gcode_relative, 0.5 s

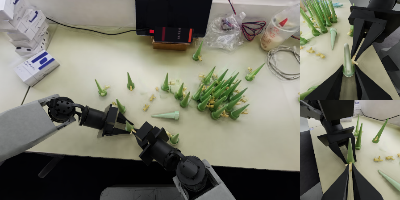R 380 12 35, 58 69 -44, 76 -65 -1, 8. L 400 37 15, -14 -85 -51, -99 16 -1, 28. Camera 263 -30 530, 43 -1 -91, -1 -100 0

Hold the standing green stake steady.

T1 G91 G1 X4.6 Y5.8 Z-0.2 A0.0 B0.0 C0.0 S0.0
T2 G91 G1 X3.3 Y2.2 Z0.2 A0.0 B0.0 C0.0 S0.0
